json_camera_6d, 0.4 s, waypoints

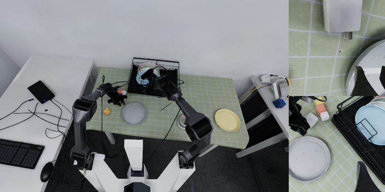R 35 -68 947, -29 0 96, 72 -65 22, 33. L -167 58 1157, 35 51 79, 93 -26 -24, 26. Camera 1073, 2 -54 -84
{"right": {"position": [0.035, -0.068, 0.947], "rotation": [-0.626, -0.756, -0.190, 0.723, -0.654, 0.222], "gripper": 0.033}, "left": {"position": [-0.167, 0.058, 1.157], "rotation": [-0.079, -0.822, 0.565, 0.935, -0.258, -0.245], "gripper": 0.026}}

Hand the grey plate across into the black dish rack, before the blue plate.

{"right": {"position": [0.035, -0.068, 0.947], "rotation": [-0.627, -0.755, -0.191, 0.722, -0.655, 0.221], "gripper": 0.032}, "left": {"position": [-0.168, 0.077, 1.148], "rotation": [0.223, -0.800, 0.557, 0.916, -0.024, -0.401], "gripper": 0.026}}
